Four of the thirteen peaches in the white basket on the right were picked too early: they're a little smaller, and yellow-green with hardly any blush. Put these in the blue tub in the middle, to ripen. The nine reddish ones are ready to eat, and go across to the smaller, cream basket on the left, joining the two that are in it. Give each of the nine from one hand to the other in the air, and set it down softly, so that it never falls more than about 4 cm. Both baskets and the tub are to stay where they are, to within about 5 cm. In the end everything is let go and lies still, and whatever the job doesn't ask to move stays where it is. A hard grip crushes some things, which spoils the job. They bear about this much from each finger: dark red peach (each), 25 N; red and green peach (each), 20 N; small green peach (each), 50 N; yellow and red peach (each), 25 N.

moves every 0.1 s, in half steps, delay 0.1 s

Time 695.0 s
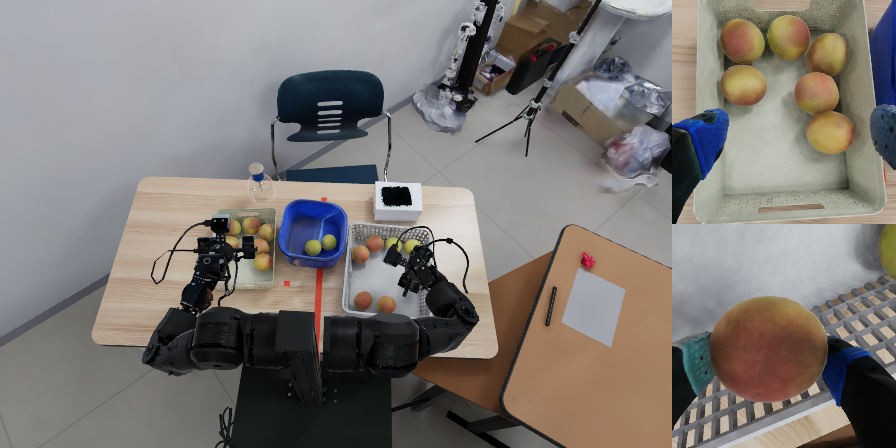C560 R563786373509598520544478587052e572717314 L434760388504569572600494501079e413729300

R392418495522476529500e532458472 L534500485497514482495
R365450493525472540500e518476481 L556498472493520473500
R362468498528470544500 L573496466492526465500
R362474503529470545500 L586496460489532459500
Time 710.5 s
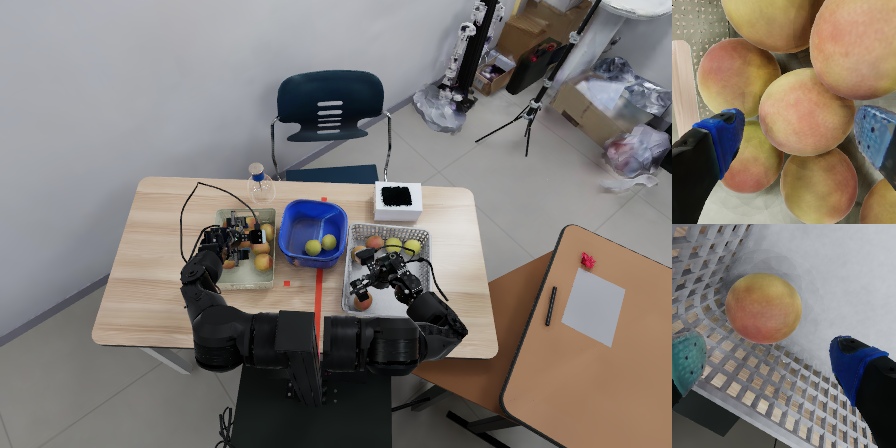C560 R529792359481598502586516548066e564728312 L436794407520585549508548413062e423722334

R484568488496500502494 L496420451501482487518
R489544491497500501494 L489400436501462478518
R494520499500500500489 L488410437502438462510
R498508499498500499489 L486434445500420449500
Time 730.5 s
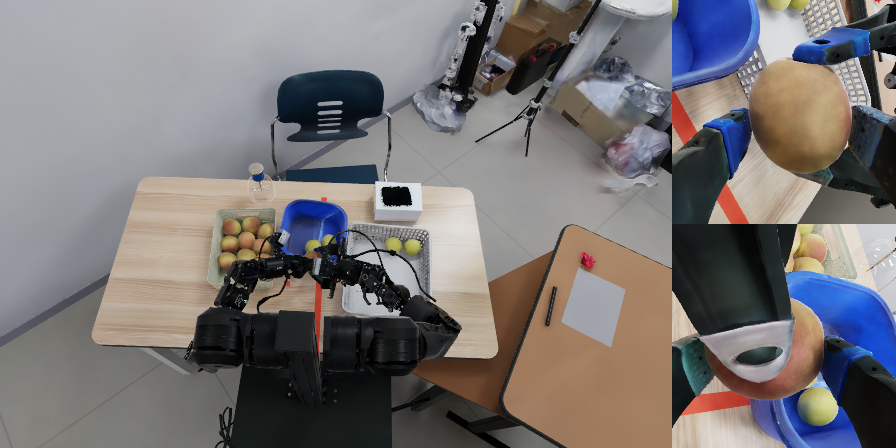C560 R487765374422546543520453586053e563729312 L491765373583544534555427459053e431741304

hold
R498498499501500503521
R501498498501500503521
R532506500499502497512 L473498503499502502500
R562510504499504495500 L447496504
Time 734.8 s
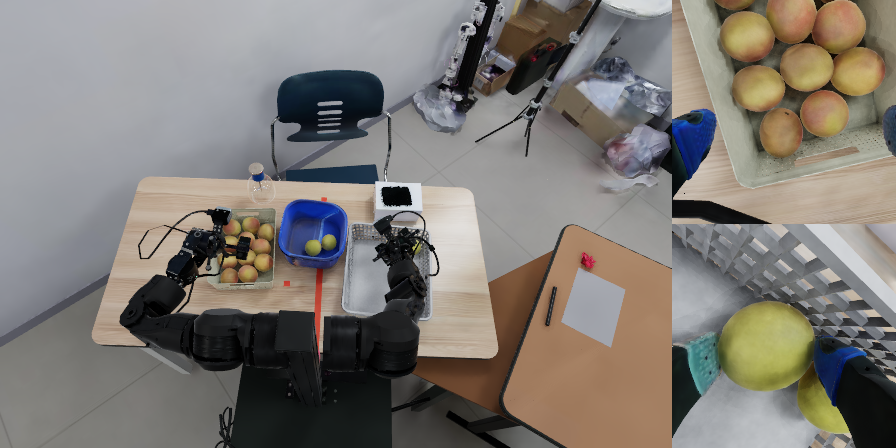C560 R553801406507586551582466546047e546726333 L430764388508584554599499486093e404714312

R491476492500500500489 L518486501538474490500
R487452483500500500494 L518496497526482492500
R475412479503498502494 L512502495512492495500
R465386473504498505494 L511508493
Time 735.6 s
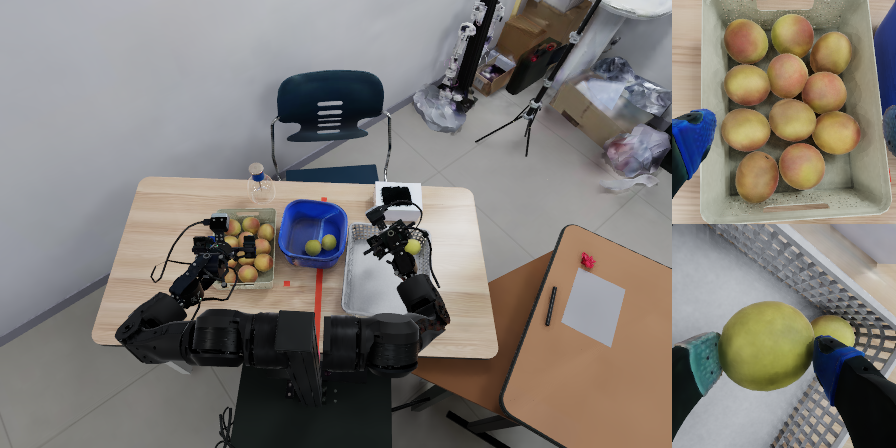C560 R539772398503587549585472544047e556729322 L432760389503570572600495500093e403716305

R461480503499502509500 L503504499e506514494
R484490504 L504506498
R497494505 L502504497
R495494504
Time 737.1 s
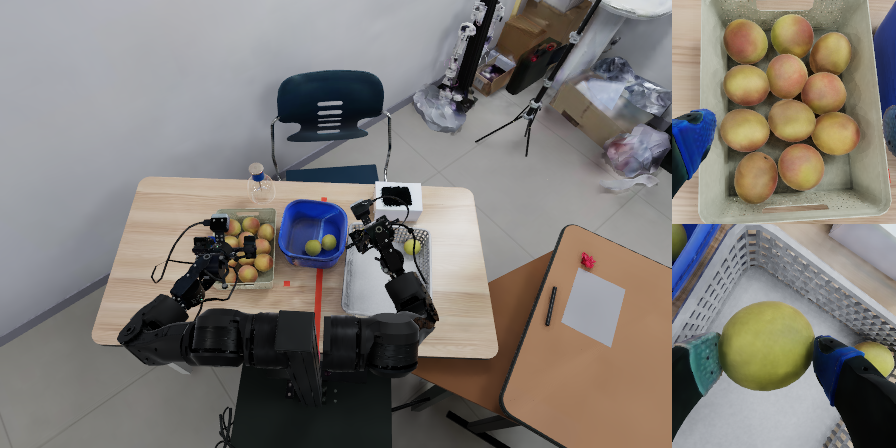C560 R524770399492587548588484544047e548731325 L433760389503569572600495500093e404717305

R364500511497494533500
R363500513499494534500
R366508512498496531500
R364514511496496530500
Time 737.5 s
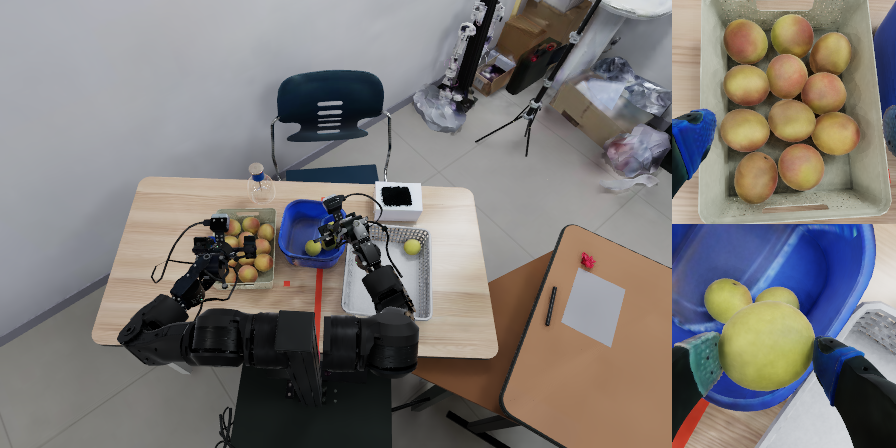C560 R496770402470583547588506547047e535732329 L433760389503569572600495500093e404717305

R391554501496496523500
R420592495496498514500
R461602487495500504500
R487590483
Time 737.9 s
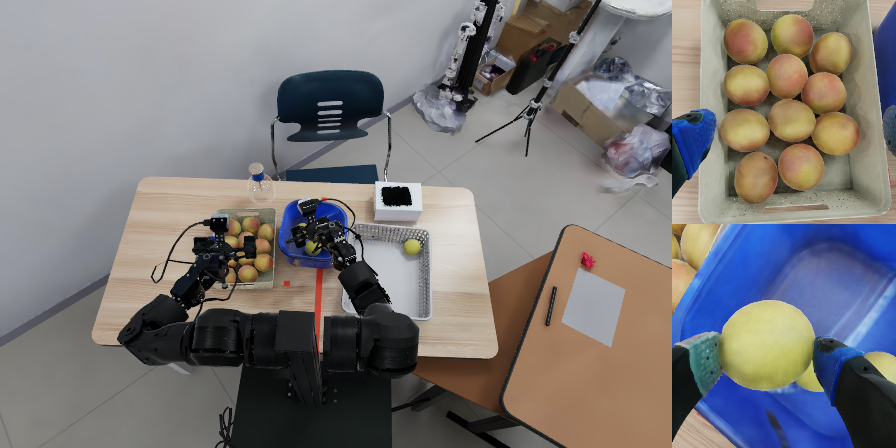C560 R477784402458579545586518548047e524731332 L433760389503569572600495500093e404717305

R497558494
R497538494
R500518496
R504506498
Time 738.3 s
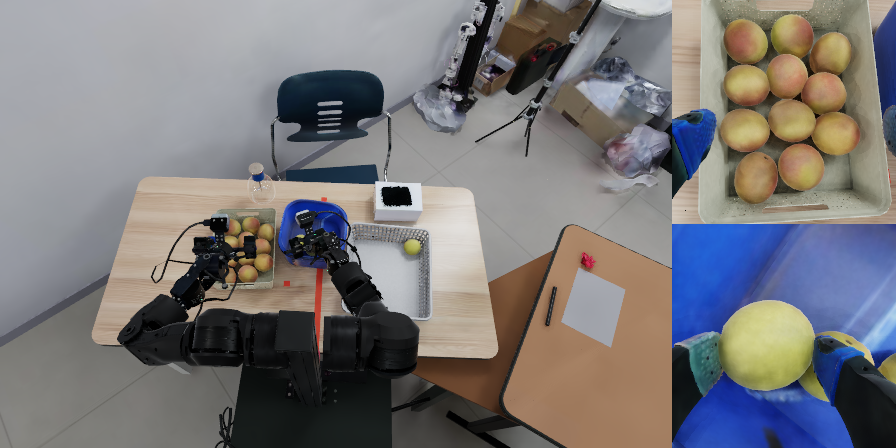C560 R477792401459579545586518547047e520730333 L433760389503569572600495500093e404717305

R504502498
R504504498
R504502498500498500514e511498504
R506502497498498499510
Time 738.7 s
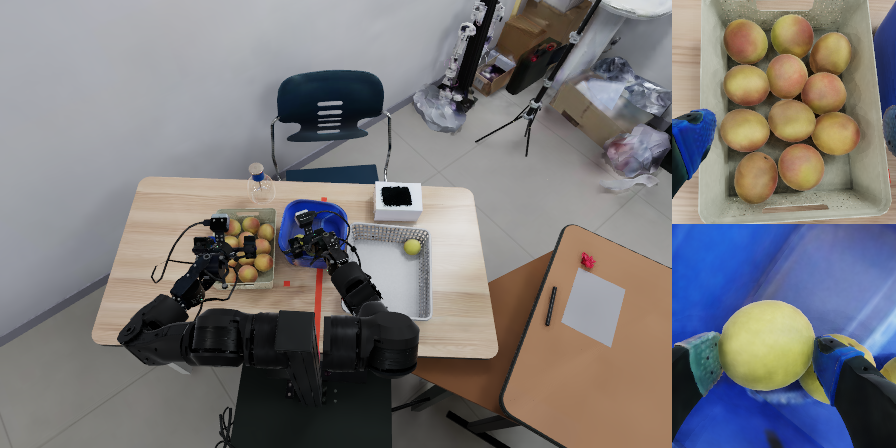C560 R476792401457579544586520548051e521730333 L433760389503569572600495500093e404717305

R514478504500498496506
R511454504
R519416507504508500513
R529392505506516501513
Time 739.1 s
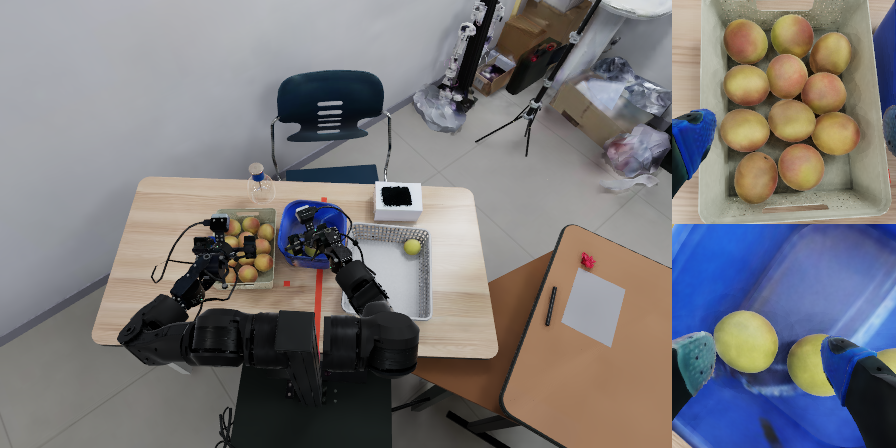C560 R479782403461580546587516546062e526731332 L433760389503569572600495500093e404717305

R546408497514538499507
R557432489520560498500e538526462
R545468475513550498500e523522465
R530484480511534497500
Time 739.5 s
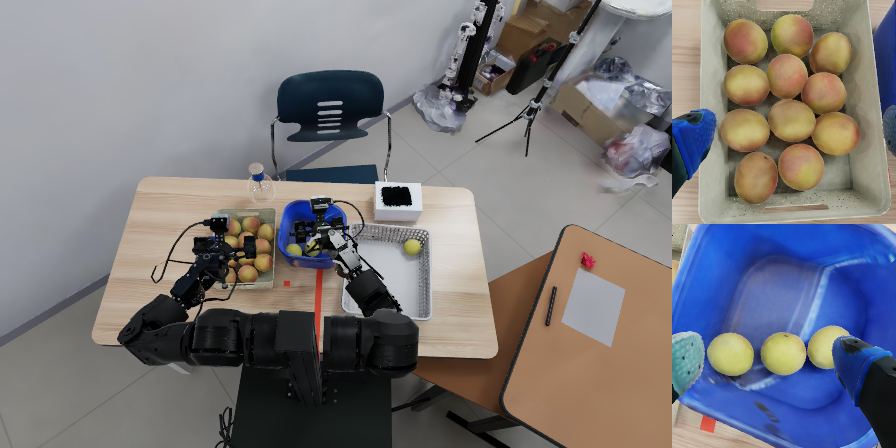C560 R491766403482573566598511514069e532735327 L433760389503569572600495500093e404717305

R511498485504518498500
R495506488
R493506492
R492506491
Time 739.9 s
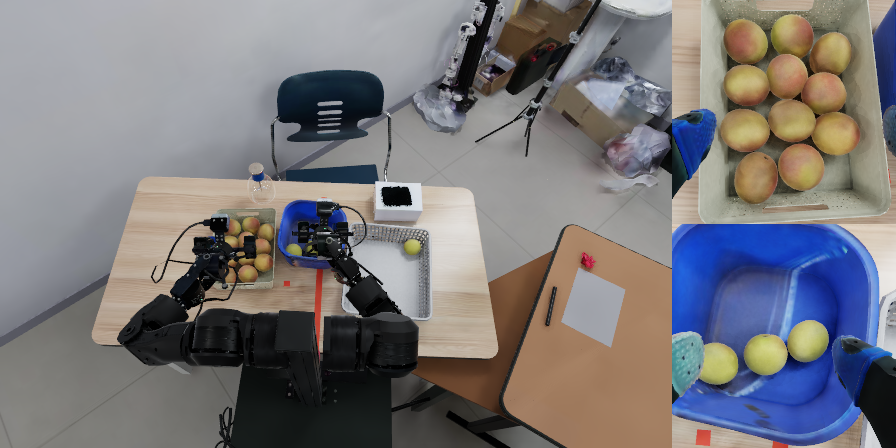C560 R494765402489572569599510505069e532736325 L433760389503569572600495500093e404717305

R492506493
R493506492
R494504494
R498504496
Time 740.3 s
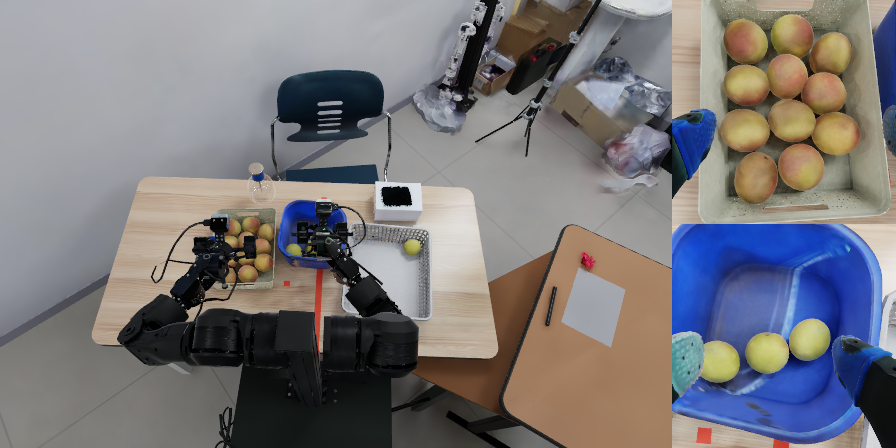C560 R493765402489572569599509506069e532736325 L433760389503569572600495500093e404717305

R499504497
hold
hold
hold
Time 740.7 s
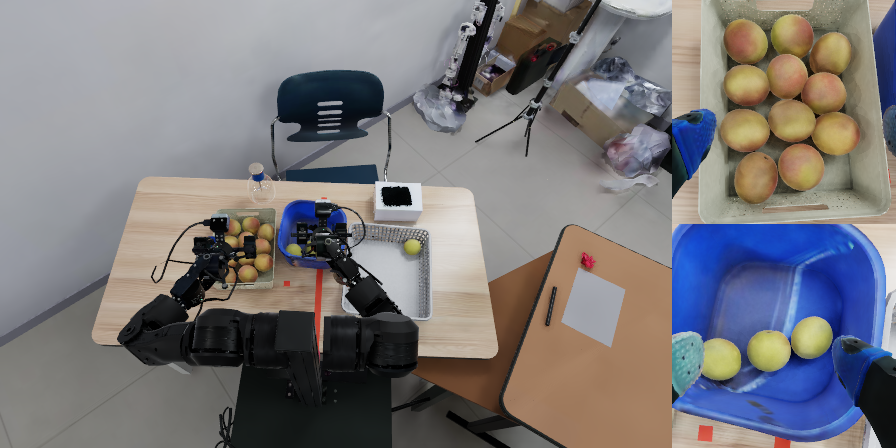C560 R493766401489572568599510506069e534736324 L433760389503569572600495500093e404717305

R531508499501504498495
R562514501501510494495
R608524505500518488493
R629526505501520487495
R643530505500522484500e527512462
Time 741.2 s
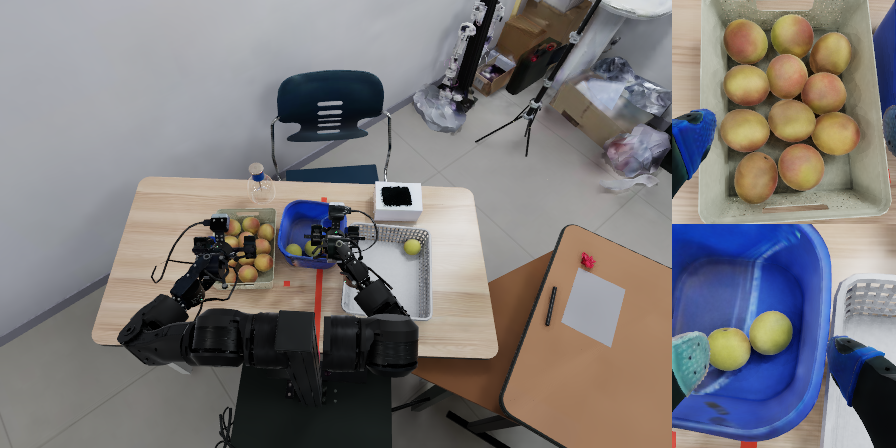C560 R510770401500573569600504496061e538737321 L433760389503569572600495500093e404717305

R642532502500522484500e515512462
R642536499499524486500
R643538500498524483500
R647534502498524483500
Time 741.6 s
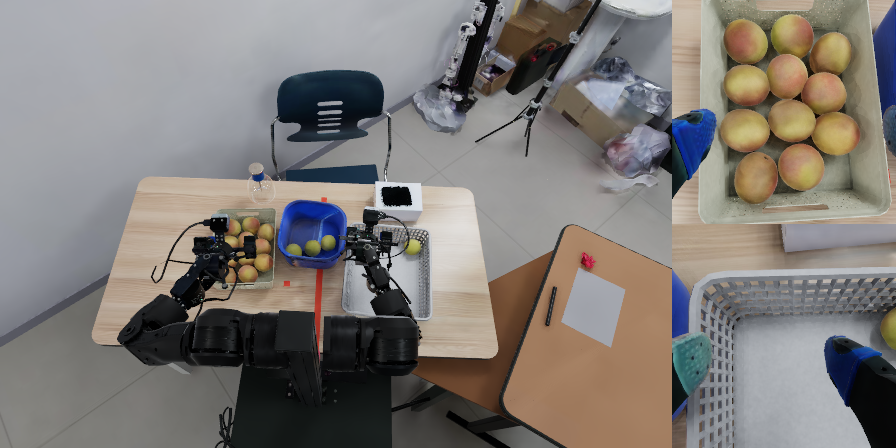C560 R539776402519571567598492480061e544738316 L433760389503569572600495500093e404717305

R639534500497522485500
R617526498498520487500e504496505
R592520500499516490500e498498508
R544510505500508496500
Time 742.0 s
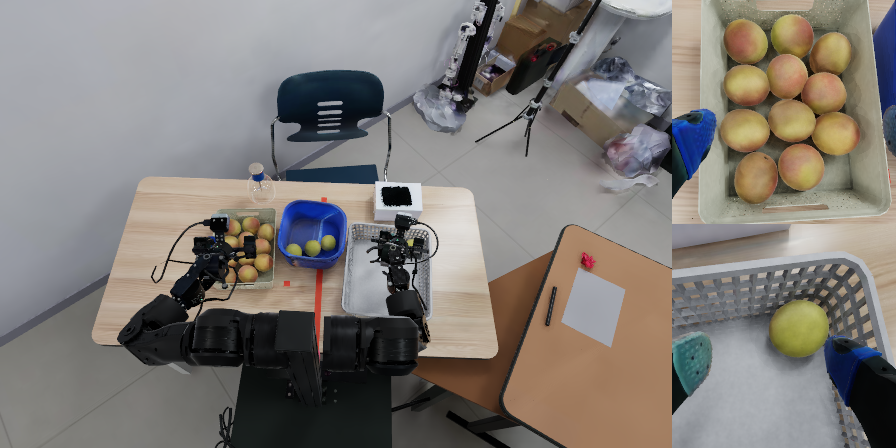C560 R563782401534570562593484467061e547737315 L433760389503569572600495500093e404717305

R511504502
R500496504
R498496503
R500496504
R498498503
R498498503
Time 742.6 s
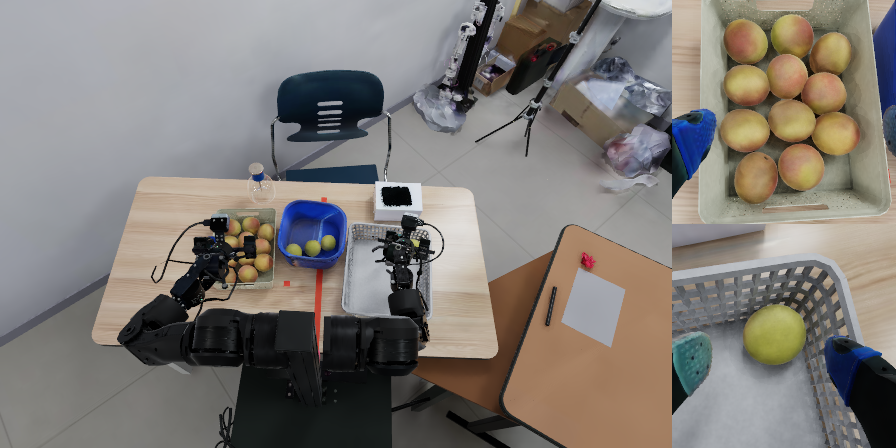C560 R564783401535570562593483467061e547737316 L433760389503569572600495500093e404717305

hold
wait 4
R507524504498500499500
R511548509496500500500
R518574506493500500500
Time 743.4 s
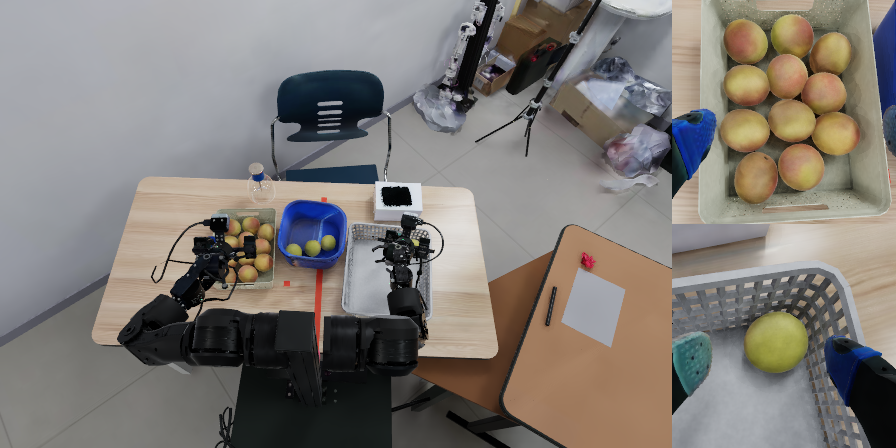C560 R565787403536570562593482467061e545736319 L433760389503569572600495500093e404717305

R519584507
R517570498495504501500
R512548495494504503500
R508522498497502501494
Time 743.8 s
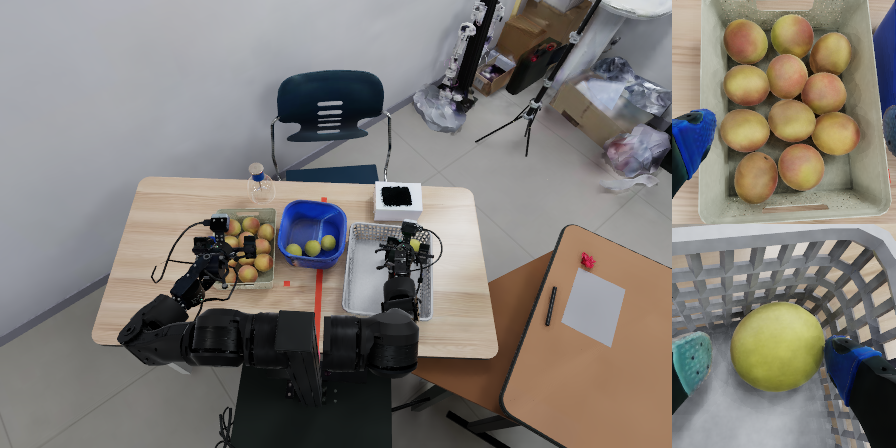C560 R568800405535571561593481469060e541732328 L433760389503569572600495500093e404717305

R506508494497504501494
R502502497500502500489
R502502497499502502489
R500504496499500502489
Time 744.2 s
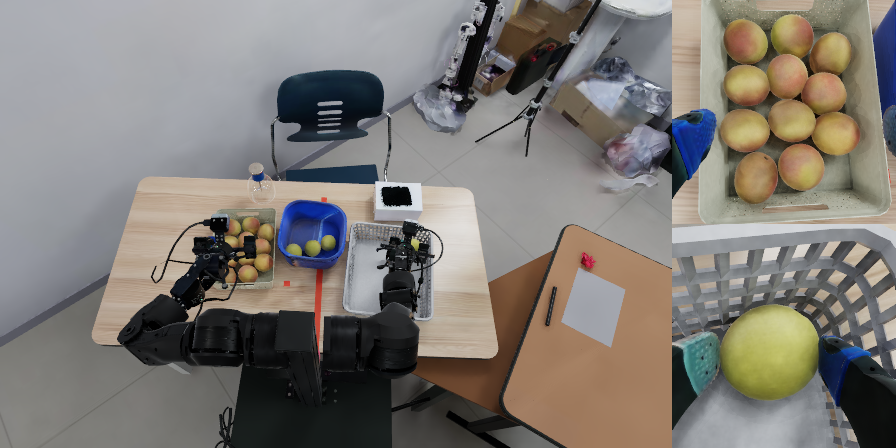C560 R568800405536571561593481468048e541730331 L433760389503569572600495500093e404717305

R499504497499500502489
R502504497499500502489
R502502497500502500494
R501500498500500500494
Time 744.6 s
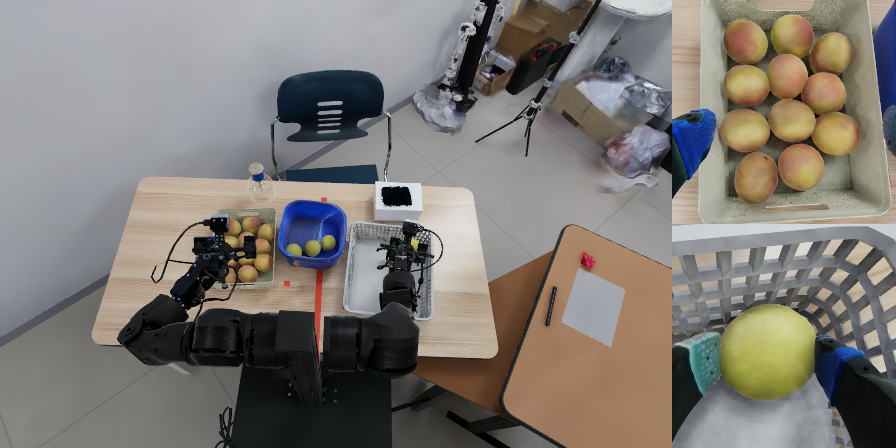C560 R568800405535571561593482468047e541730331 L433760389503569572600495500093e404717305

R502502497498500499494
R501502498497500501504
hold
hold
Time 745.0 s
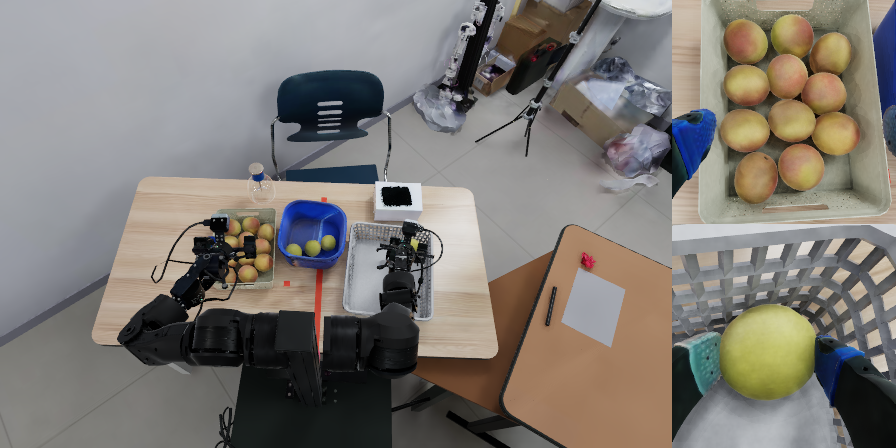C560 R568800405535571561593482468047e541731330 L433760389503569572600495500093e404717305

R493474496
R488446493
R475400495505498499500
R466368499508496498500
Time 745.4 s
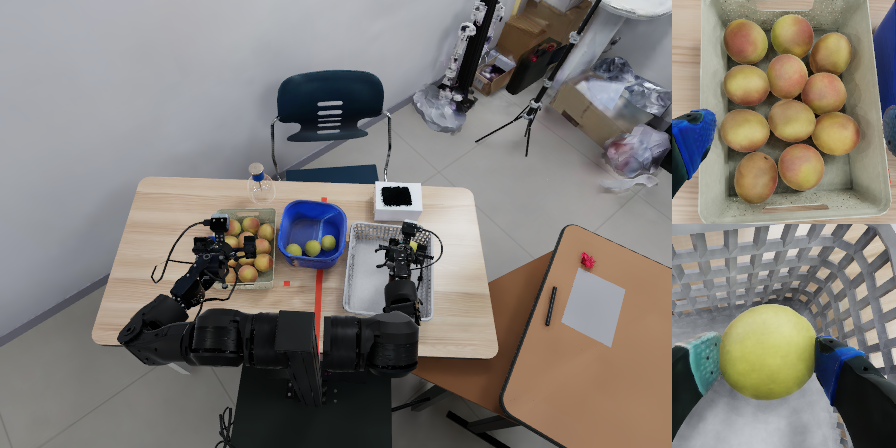C560 R565794400534576556593482467047e544735323 L433760389503569572600495500093e404717305

R433366507506486501500
R409388505501478505500
R414426505501478505500e487506499
R435452508502484504500e481506505
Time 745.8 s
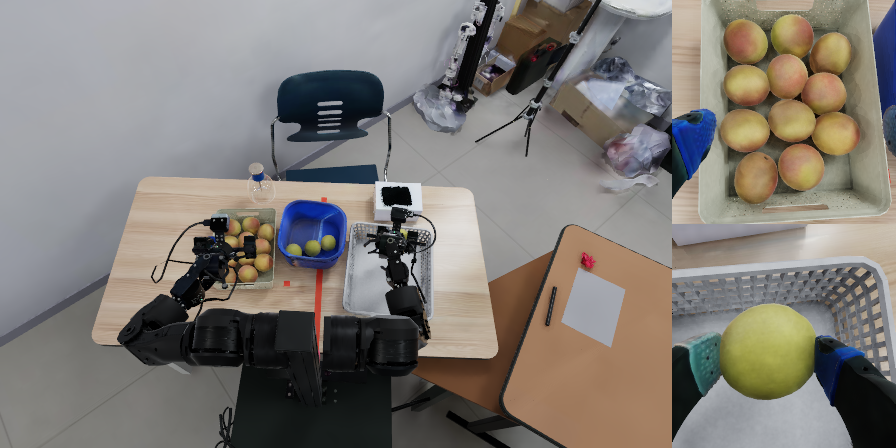C560 R551772401526576560596485478047e547736317 L433760389503569572600495500093e404717305

R462478506500492504500
R485488505
R499490506
R500490507
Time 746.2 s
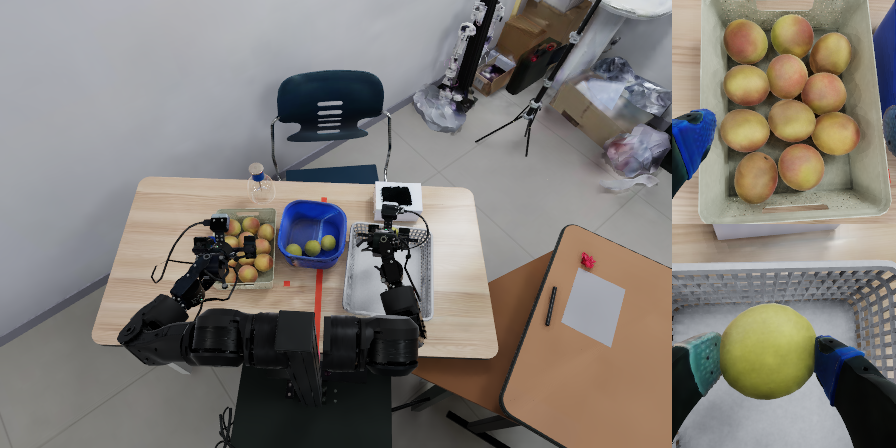C560 R546771400522578559597487481047e546737317 L433760389503569572600495500093e404717305

R500492507
R500490507
R500492504
R500496504
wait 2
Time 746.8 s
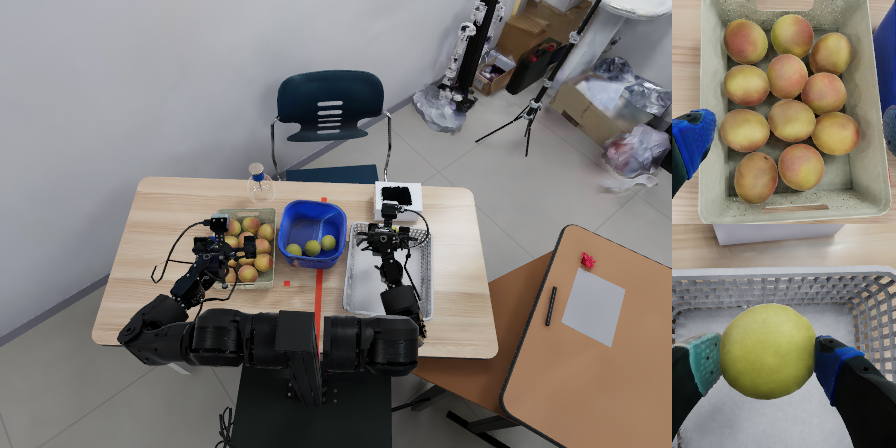C560 R546770401522577560597487481047e545737317 L433760389503569572600495500093e404717305

hold
hold
R471500497496494500500
R446500494488490500500
R404502490480482502500
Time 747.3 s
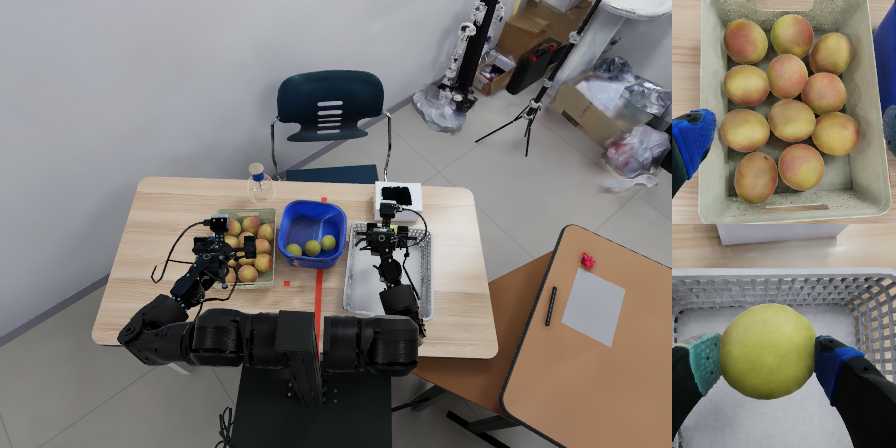C560 R541771400520580557598485486047e543736319 L433760389503569572600495500093e404717305

R380498491478476501500
R364498491476474502500
R366500487474474501500
R368508488474474501500
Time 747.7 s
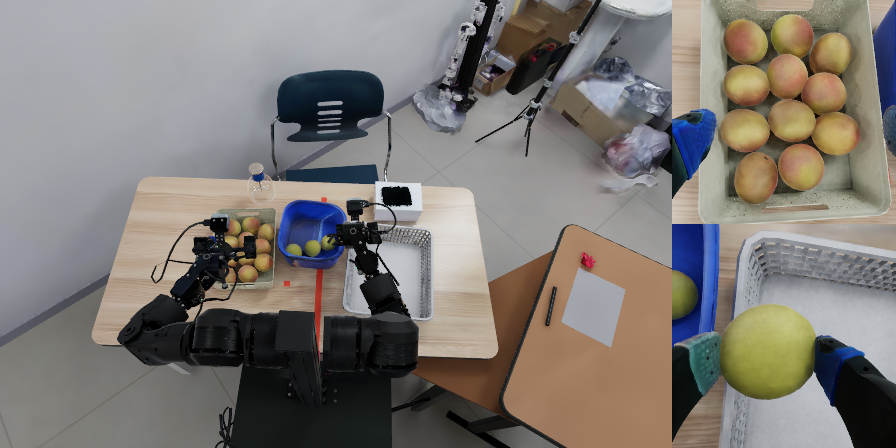C560 R515770398510588546599486505047e533734327 L433760389503569572600495500093e404717305

R369516486474474501500
R409558489479480500500
R446596494484486500500e460478521
R490602490488496497500e480486514
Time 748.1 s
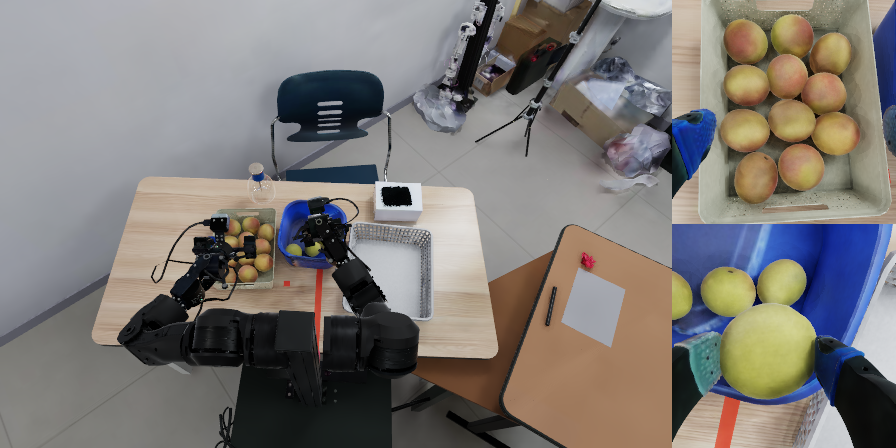C560 R494780398502593536597489522047e522730333 L433760389503569572600495500093e404717305

R512582491491502495500
R507548500
R504532498
R503516499
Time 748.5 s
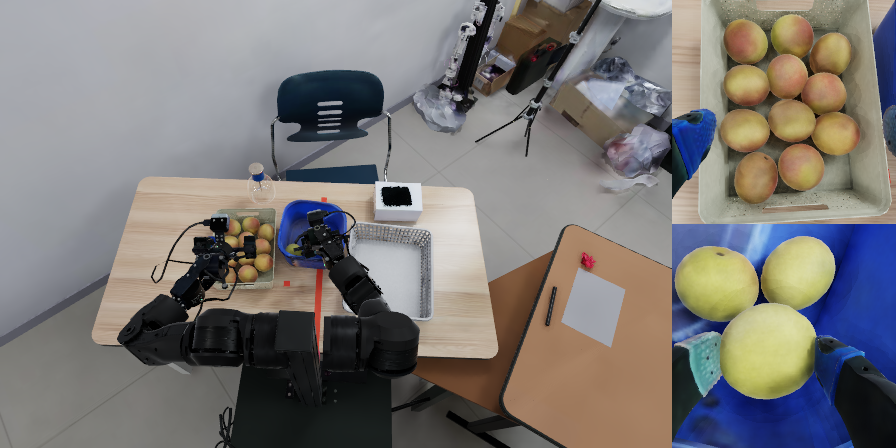C560 R495793397503595532597489523047e520728335 L433760389503569572600495500093e404717305

R504506500
R500500500500500500514
R499498497500500500510
R498472496499502502505
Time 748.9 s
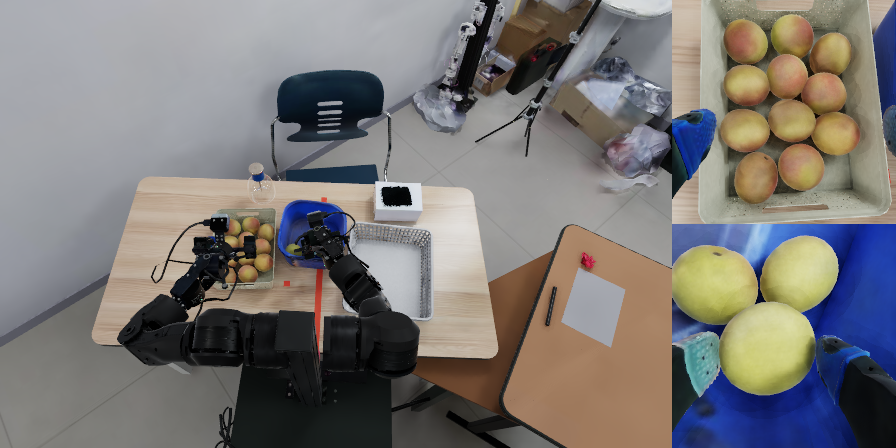C560 R496793397504594533596488523057e521727336 L433760389503569572600495500093e404717305

R496450495
R494414503510504506537
R489386503519506511537
R487404511538512527524
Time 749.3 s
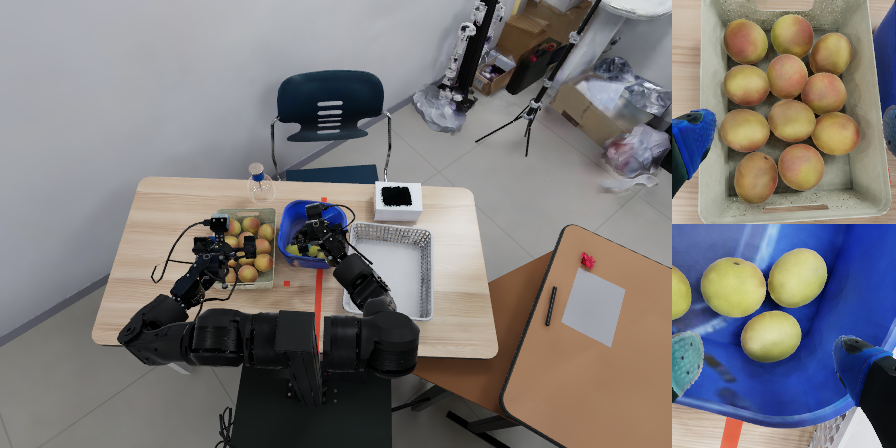C560 R494776398501592539598491519088e526729334 L433760389503569572600495500093e404717305

R487434518554518538506e546542446
R500472507543520534500
R503484502532514525500
R501494498515506514500
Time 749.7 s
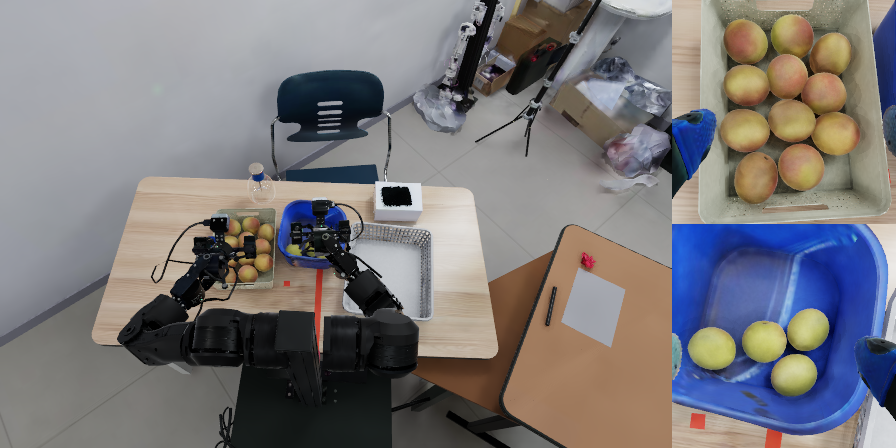C560 R492765402488572568599508508093e532735327 L433760389503569572600495500093e404717305

R506506494
R505506496
R504502498
R504502498
R504504498
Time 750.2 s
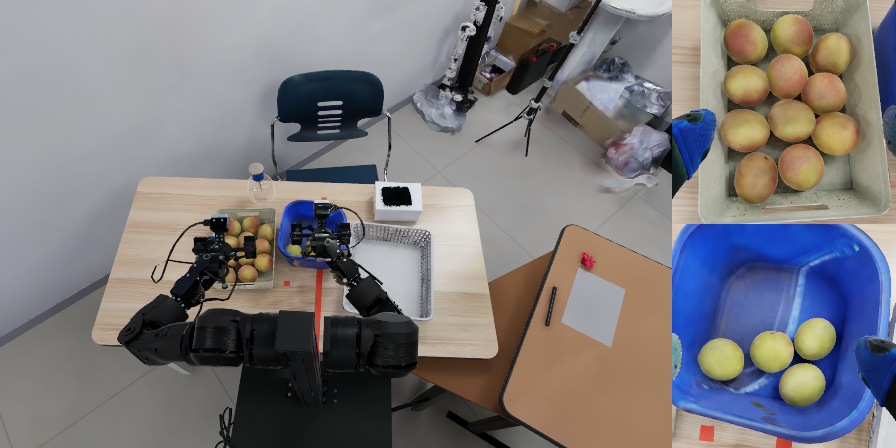C560 R492765401487571569599510508093e533736325 L433760389503569572600495500093e404717305

R504504498
R503502499
hold
hold
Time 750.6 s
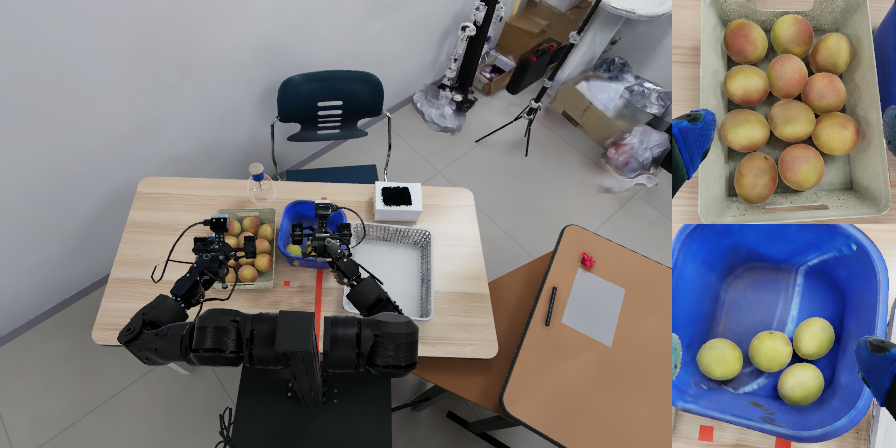C560 R492765401488572569599510507093e533736325 L433760389503569572600495500093e404717305

hold
hold
hold
hold
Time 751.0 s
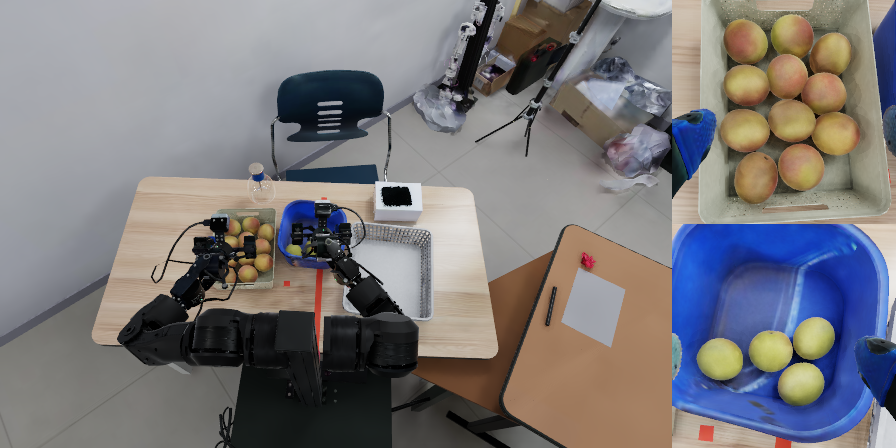C560 R492765401488572569599510507093e533736325 L433760389503569572600495500093e404717305

hold
hold
hold
hold
